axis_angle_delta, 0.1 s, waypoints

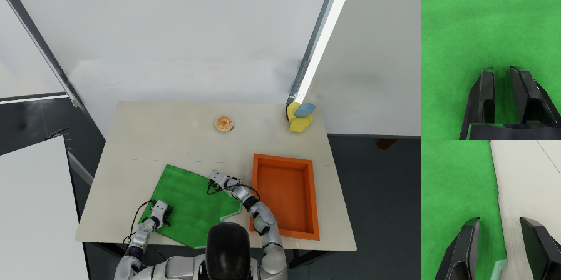R 411 53 22, 44 61 -66, 87 -46 15, 36. L 270 246 13, 72 -40 -57, -49 -87 -1, 15. Camera -82 47 1122, 55 2 -84, 5 -100 0

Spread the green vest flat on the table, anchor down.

right position: 0.0 -0.1 -1.2; rotation: -0.22 -0.60 -0.77 0.2; gripper: 0.0
left position: -0.5 0.0 -1.0; rotation: -0.04 0.93 0.37 2.4; gripper: 1.4
